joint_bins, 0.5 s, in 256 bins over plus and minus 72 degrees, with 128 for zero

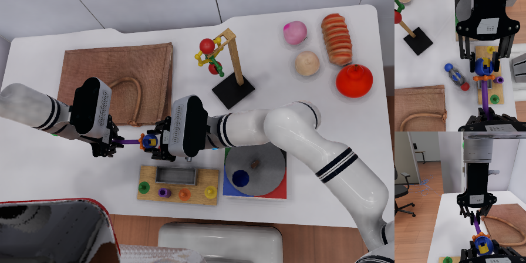R joints 25 96 -116 -93 -85 -56 116, 276 39 218, 2 87 -49, 100 -3 0, 33. L joints -57 -75 124 104 -83 -87 24, 278 127 207, -1 -15 -99, -100 1 0, 9. Camera 134 -204 831, 25 23 -94, 5 -97 -22

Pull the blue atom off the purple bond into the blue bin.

124 123 132 127 134 123 122 0 128 129 129 128 127 129 128 0
